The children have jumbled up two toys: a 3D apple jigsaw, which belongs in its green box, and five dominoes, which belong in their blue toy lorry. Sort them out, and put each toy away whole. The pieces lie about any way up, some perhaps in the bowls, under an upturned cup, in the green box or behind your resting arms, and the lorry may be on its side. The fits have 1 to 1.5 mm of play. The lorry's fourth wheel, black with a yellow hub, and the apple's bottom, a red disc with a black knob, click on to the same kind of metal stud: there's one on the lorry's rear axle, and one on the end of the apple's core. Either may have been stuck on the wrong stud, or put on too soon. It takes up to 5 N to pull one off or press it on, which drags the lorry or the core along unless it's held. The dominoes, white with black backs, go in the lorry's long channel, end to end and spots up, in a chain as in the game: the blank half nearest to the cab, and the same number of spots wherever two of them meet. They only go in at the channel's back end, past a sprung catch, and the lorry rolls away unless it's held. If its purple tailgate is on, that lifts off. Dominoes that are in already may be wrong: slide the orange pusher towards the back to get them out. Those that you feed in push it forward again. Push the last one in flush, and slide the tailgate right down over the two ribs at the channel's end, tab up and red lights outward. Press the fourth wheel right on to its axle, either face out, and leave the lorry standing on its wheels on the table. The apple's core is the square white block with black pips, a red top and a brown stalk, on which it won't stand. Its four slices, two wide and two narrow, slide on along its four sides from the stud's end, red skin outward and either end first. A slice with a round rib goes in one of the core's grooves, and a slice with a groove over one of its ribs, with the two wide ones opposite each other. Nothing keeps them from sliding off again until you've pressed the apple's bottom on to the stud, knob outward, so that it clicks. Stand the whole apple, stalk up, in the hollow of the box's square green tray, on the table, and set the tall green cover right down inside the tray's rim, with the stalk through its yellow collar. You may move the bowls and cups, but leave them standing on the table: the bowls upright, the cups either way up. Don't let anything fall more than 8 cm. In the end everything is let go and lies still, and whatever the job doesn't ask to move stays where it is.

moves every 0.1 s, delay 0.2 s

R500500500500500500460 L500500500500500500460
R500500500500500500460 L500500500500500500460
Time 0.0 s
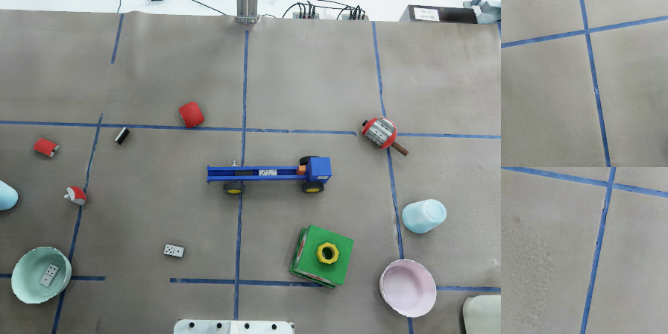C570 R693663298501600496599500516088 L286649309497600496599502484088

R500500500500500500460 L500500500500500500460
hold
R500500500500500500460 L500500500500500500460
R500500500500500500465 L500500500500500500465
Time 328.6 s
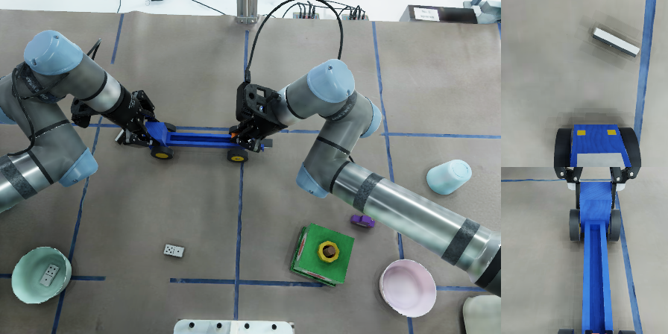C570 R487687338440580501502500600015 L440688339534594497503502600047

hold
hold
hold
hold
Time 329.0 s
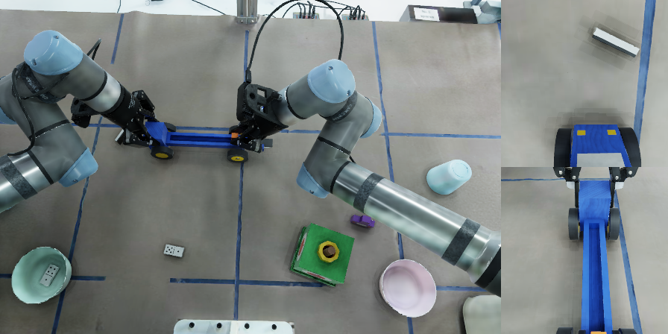C570 R488687338440580502503500600026 L440688339534594497503502600047

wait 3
R511484499
R522469499
R522470499
R520475501
R513485501
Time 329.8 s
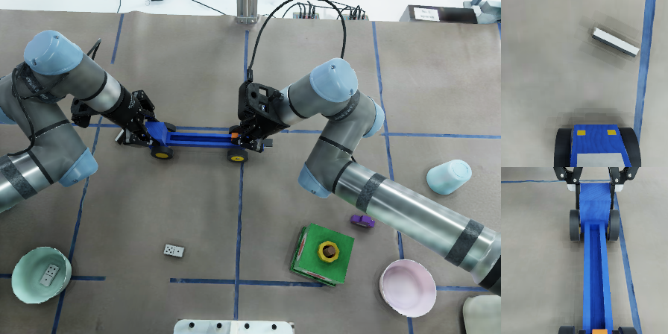C570 R489685338440580502503500600026 L440688339534594497503502600047

R507492501
R504495501
R503497501
R502498501
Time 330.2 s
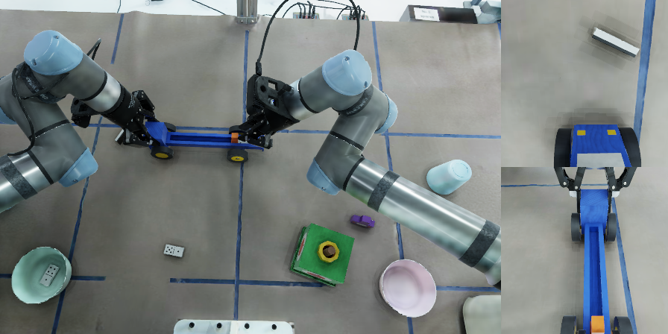C570 R493680338440580502503500600026 L440688339534594497502502600047

hold
hold
hold
hold
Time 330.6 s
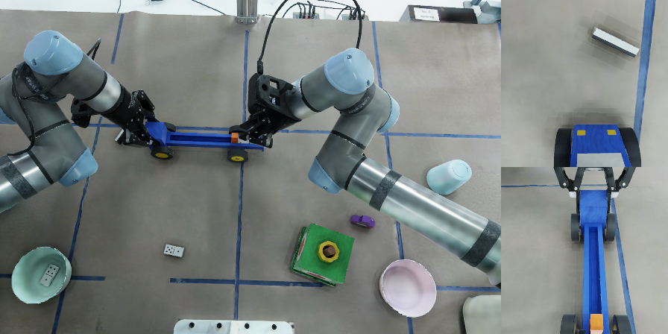C570 R493680338440580502503500600026 L440688339534594497502502600047

hold
R503502501
R512504502500500502500
R525507504500500506500
R541510505500500509500
R556511504500500512500
R566511501500500513500
R571510498500500513500
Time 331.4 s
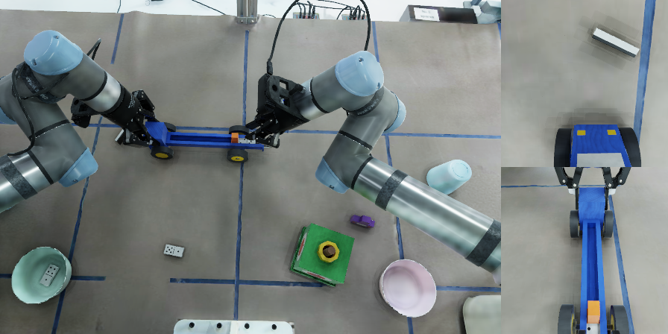C570 R498681339437577502503500600026 L440688339534594497502502600047

R567509496500500512500
R554506495500500509500
R538504496500500506500
R523503497500500504500
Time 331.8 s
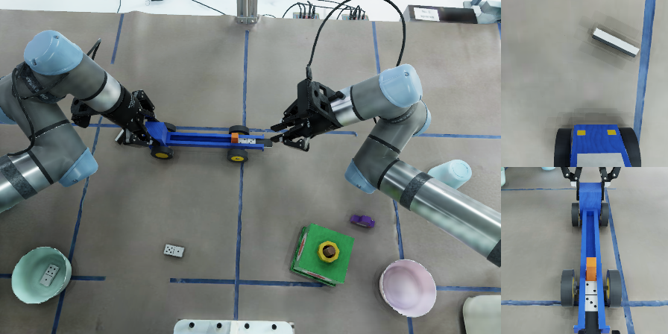C570 R514683338429570502503500600026 L440688339534594497502502600047

R512502498
R506501499
R503501500
hold
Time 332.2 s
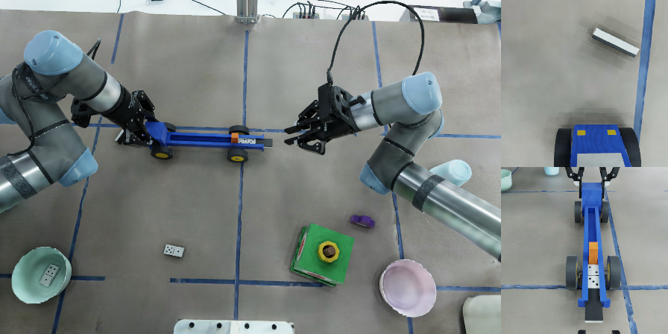C570 R521684337426567502503500600026 L440688339534594497502502600047

hold
hold
hold
hold
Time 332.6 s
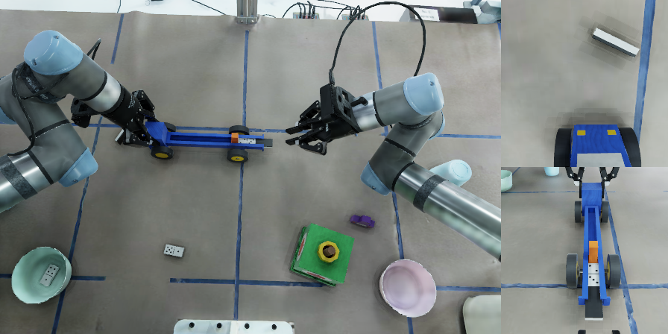C570 R522684337425567502503500600026 L440688339534594497502502600047

hold
R494503499500500500511
R490506499500500499511
R486509499500500499511
R483510498500500500511
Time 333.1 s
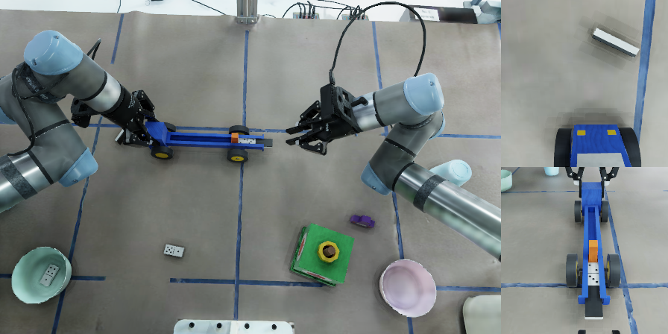C570 R522684337426567502503500600026 L440688339534594497502502600047

R482511498
R483510497
R484509497
R485508497
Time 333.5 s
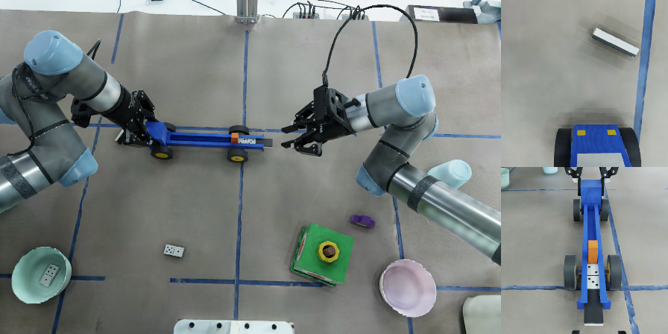C570 R518686338426567503503500600037 L440688339534594497502502600047

R486508498
R489506498
R490506498
R491506498
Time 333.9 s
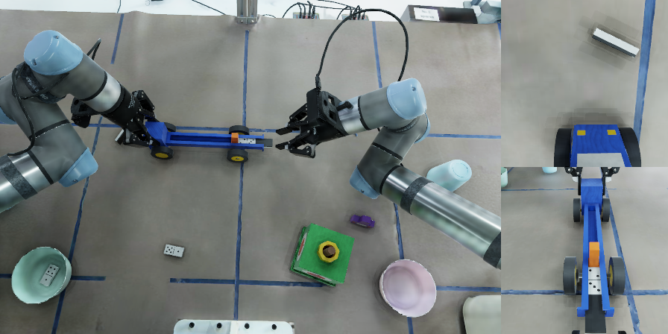C570 R515688337426567503503500600037 L440688339534594497502502600047

R491506498
R492506498
R492505498
R493505499
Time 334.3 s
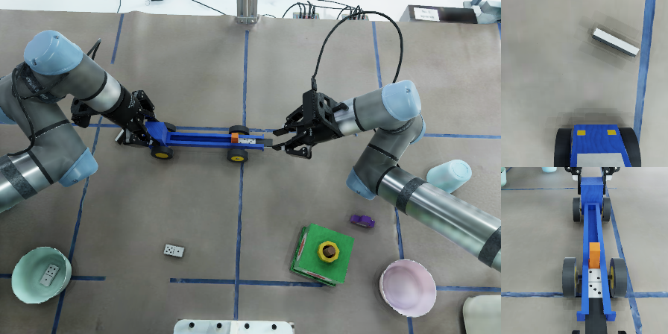C570 R513690337426567503504500600037 L440688339534594497502502600047

R493504499
R494504499
R494504498
R494503498
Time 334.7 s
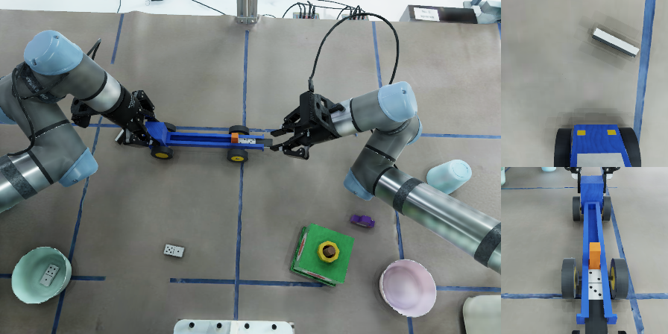C570 R512691337426567503504500600037 L440688339534594497502502600047

R494503498
R495503498
R495503498
R495503499
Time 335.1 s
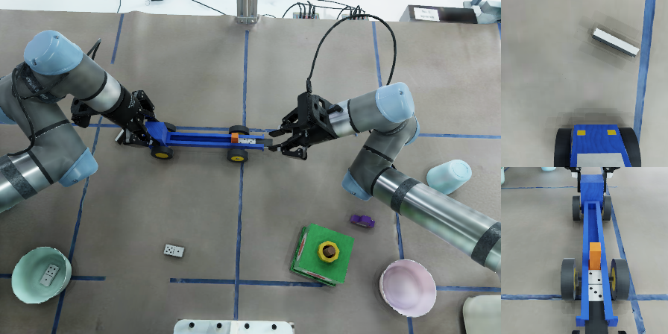C570 R511692337426567503504500600037 L440688339534594497502502600047

R495503499
R495503499
R495503498
R495503498
